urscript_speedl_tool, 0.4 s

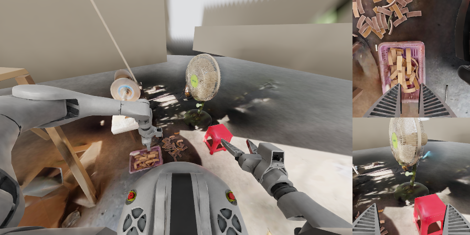R 301 424 294, 2 38 93, 100 1 -3, 119. L -202 663 403, -11 99 5, 23 7 -97, 33. Base. Camera 979, 0 67 75, 100 0 0

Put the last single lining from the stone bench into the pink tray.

speedl(in_tool([0.000, 0.000, 0.000, 0.00, 0.00, 0.00]), a=5) # right
rq_move(2) # right
speedl(in_tool([-0.003, -0.019, -0.285, -0.09, -0.02, 0.03]), a=5) # left
rq_move(181) # left
set_base([0.000, 0.000, 0.000])
